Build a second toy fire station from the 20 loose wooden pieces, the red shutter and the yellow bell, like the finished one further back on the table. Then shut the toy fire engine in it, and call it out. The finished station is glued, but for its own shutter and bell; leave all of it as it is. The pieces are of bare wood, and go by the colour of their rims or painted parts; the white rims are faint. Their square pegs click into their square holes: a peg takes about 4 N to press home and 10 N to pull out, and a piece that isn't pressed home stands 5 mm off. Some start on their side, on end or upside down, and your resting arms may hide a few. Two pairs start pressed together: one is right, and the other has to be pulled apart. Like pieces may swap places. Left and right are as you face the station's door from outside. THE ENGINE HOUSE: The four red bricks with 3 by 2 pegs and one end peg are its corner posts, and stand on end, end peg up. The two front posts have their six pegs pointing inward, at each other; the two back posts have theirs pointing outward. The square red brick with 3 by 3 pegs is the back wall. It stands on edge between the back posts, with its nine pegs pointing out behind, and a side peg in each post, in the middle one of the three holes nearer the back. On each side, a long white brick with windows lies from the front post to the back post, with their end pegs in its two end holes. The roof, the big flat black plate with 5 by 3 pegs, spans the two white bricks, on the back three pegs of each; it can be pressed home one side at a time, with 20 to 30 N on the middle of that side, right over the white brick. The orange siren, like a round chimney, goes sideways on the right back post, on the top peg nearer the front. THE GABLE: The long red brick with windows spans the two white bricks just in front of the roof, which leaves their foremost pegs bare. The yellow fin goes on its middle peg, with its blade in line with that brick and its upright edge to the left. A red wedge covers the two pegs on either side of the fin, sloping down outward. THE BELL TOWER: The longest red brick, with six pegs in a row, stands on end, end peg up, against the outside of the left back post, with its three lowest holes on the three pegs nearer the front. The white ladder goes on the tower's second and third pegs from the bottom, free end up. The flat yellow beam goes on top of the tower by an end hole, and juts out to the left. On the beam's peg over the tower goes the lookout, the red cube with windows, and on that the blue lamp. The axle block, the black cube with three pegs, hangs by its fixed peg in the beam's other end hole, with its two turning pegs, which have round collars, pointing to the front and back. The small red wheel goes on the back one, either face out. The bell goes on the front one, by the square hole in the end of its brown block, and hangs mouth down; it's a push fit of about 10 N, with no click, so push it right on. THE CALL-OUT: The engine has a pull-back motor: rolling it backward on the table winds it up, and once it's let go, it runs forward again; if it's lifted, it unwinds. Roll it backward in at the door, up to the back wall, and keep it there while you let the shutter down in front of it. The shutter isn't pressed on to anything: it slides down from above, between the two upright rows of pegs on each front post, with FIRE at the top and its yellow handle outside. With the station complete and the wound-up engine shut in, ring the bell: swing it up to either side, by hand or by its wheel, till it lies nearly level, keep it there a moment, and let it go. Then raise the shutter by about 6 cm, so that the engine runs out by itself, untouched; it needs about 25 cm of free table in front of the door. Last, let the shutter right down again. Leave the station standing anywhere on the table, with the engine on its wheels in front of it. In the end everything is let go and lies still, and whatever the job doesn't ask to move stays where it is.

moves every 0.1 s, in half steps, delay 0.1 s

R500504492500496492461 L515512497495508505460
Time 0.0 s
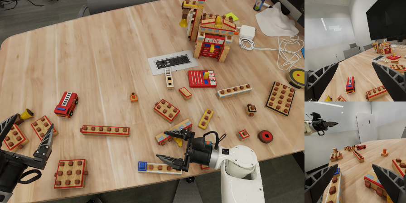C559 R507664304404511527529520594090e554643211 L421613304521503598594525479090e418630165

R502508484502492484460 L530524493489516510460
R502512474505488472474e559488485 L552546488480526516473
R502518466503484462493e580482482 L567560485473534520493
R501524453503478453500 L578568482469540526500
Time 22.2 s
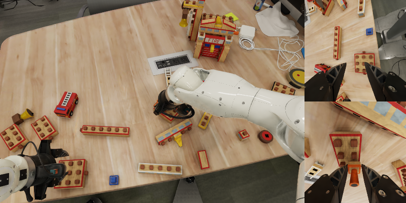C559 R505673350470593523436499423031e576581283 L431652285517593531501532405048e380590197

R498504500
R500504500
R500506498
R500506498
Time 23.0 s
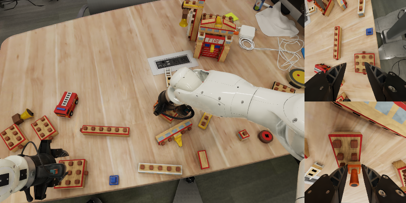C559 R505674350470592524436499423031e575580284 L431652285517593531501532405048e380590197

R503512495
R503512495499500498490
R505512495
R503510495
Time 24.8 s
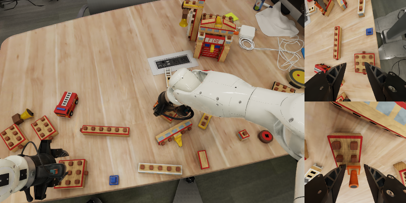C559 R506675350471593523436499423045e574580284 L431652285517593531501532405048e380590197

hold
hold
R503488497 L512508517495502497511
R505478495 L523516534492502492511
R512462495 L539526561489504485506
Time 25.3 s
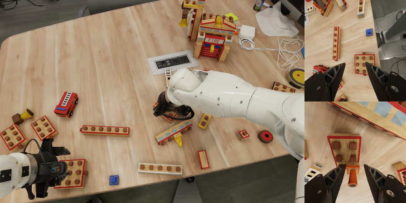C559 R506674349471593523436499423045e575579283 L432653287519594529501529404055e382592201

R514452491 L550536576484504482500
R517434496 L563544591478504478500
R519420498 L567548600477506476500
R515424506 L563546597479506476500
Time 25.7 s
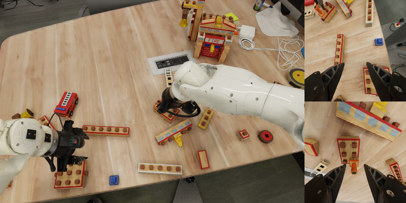C559 R509664347471593523436499423045e580574281 L443661302534593515500517401058e390602220

R512438511e510456492 L557542590480504479500
R508460508e501460496 L546534573483502484500e573492591
R508472508 L538528558486500489500e566482577
R504490501 L519520542491500494500
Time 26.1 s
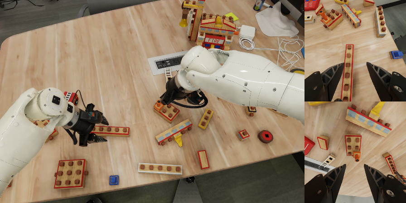C559 R511652349471593523436499423045e583567280 L455668319547588502497504400058e405605240

L514514526493500494500
L505506514
Re496486501 L503500505
Re496486501
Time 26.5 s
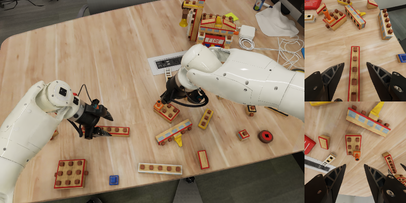C559 R512652349471593523436499423045e583566280 L458671323550586499497500400058e412604247

hold
hold
hold
hold
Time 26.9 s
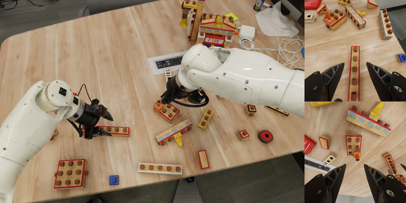C559 R512652349471593523436499423045e582565280 L458671323550586499497500400058e412604247

hold
hold
hold
hold
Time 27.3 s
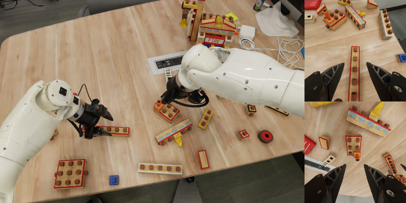C559 R512652349471593523436499423045e582565280 L458671323550586499497500400058e413604247

L510518500500502500500
L518534500500504500500
L523544497
L521544497
L517534496
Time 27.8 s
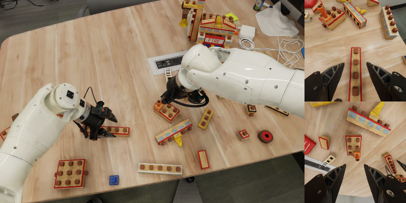C559 R512652349471593523436499423045e582565280 L461676324550586498496501400058e416605248

L512526495500502500500
L507516498e503494505
L504512499e501490506
L496506501501500502460
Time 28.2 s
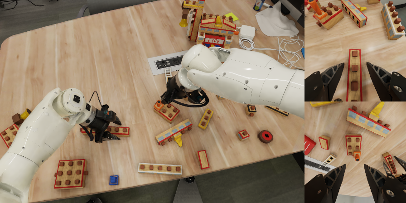C559 R512652349471593523436499423045e582565280 L464681323551586498495500400058e418606249

L498502500500500502460
L498500500500500500460
L500500500500500500470
L500500500500500500469
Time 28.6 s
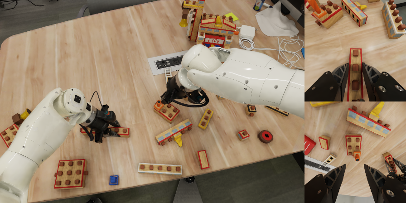C559 R512652349471593523436499423045e582565280 L464681323550587498495500400031e418605249

L498500500500500500469
L500486500
L500474500
L501446502
L500426502
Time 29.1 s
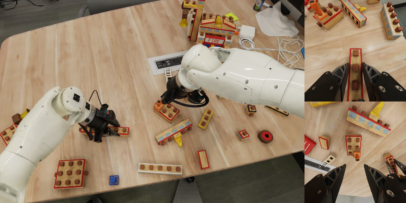C559 R512652349471593523436499423045e582565280 L464678323550587497495500400031e416604249

L501448504
L501482504
hold
hold
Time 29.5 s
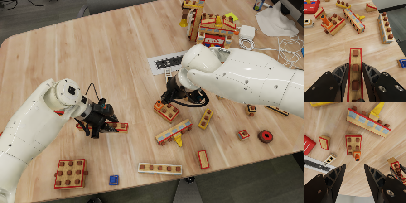C559 R512652349471593523436499423045e582565280 L464670323550587498495501400031e413602248

L488498499500490500490
L475498500500478500490
L455496500500462500490
L445494499500452500490
L431494498500442500490
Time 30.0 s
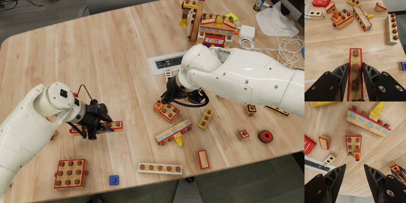C559 R512652349471593523436499423045e582565280 L457669324549587508516500401031e407603242

L426492499500436498490
L420492497500434498490
L422490498500434500490
L423490496500436500490
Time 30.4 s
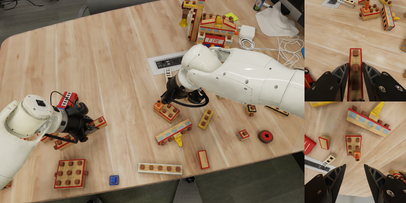C559 R512652349471593523436499423045e582565280 L441668324539587530560500420031e398607229

L424490498500436500490
L422490498500434500490
L424490498502434499490
L402492495499424504490e460454476
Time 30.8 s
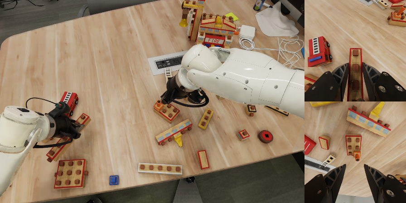C559 R512652349471593523436499423045e582565280 L427666325525586544588499453031e395610221

L389496490495414503490e483488475
L384494487495408503490e500512482
L382496484496406501490
L385496483494406499490
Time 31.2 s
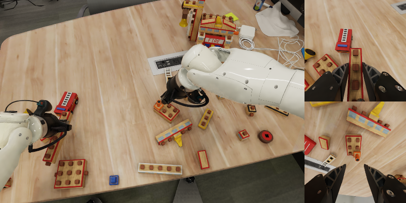C559 R512652349471593523436499423045e582565280 L411664326502586551600501495031e392608218

L395496485497408497490
L404496489497418497490e509498525
L429496495499438498490e503484530
L442504501499456504490
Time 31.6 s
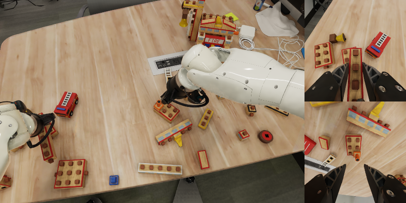C559 R512652349471593523436499423045e582565280 L391664324475587542586500552031e396612220

L463524501500468500490
L482530500500482500490
L490526500500494500490
L500518500
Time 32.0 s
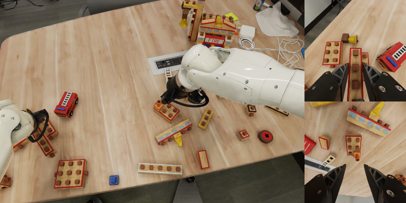C559 R512652349471593523436499423045e582565280 L384667324466587536574500568031e398612224

L499508498
hold
hold
L500504502
L499506506501500502490
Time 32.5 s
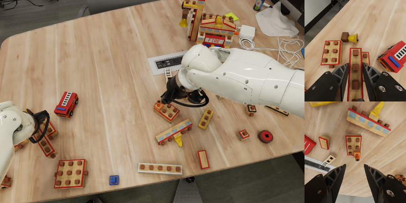C559 R512652349471593523436499423045e582565280 L384669324467587536574500568031e398613224

L501506504
L501504502
L500504500
L500504500
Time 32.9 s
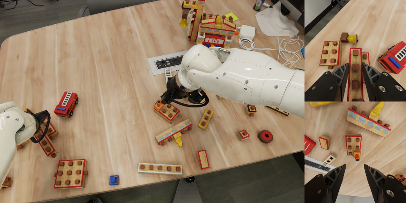C559 R512652349471593523436499423045e582565280 L384670324466586537574501568031e398613224

L500504500
L500506500
L502506500
L502506499
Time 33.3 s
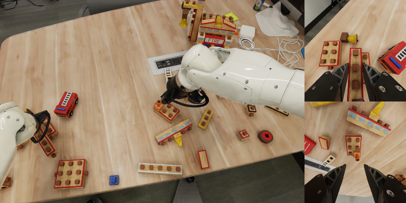C559 R512652349471593523436499423045e582565280 L384670324466586537574501568031e398613224

L500506498
L500506498
L500504498
hold
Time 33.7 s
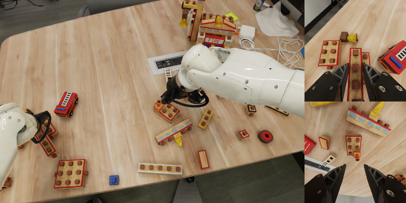C559 R512652349471593523436499423045e582565280 L384671324466586537574500567031e399613224

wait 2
L500502500
L502504499
L502506499
L504506499
L504504499
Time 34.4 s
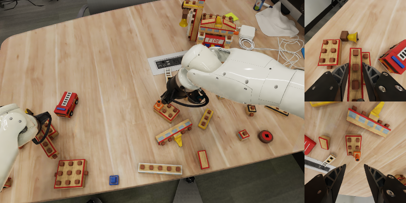C559 R512652349471593523436499423045e582565280 L384672324465586537574501568031e399613224

L504506499499502498490
L504508499
L507510498
L507512498
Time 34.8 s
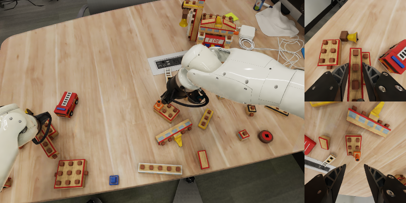C559 R512652349471593523436499423045e582565280 L384672324466586537574501567031e399613224

L507514496
L507516496
L508516494
L508518494
